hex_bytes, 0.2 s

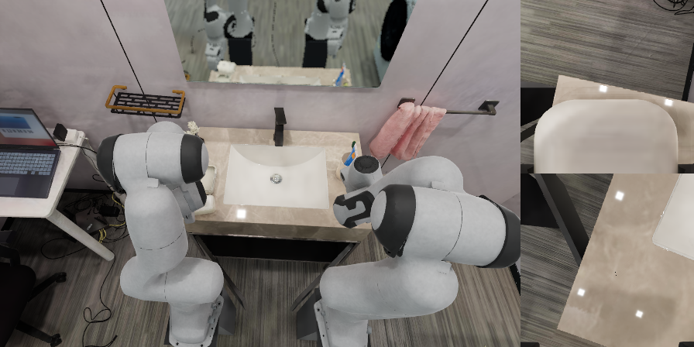R 348 992 478, 17 98 5, -32 1 95, 74. L -287 1096 518, -1 100 -2, -15 1 99, 75. Camera 1136, -1 85 52, 100 1 0

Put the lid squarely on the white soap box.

8008008008008008000D97CE85A7017E58259B515C
